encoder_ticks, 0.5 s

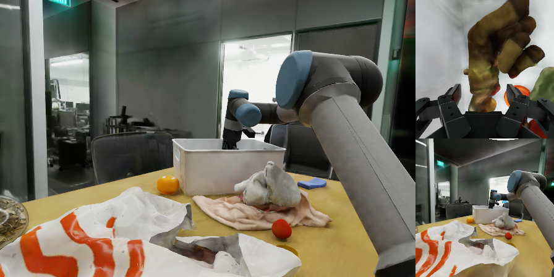R joints -213 -43 54 -116 -89 89, 793 -356 72, 23 -13 -97, -81 52 -26, 66. Camera 107 493 301, 68 -72 -12, -72 -69 4
-379,1561,2661,724,1037,3065,66

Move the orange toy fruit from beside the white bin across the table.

-315,1490,2659,801,1010,3116,66
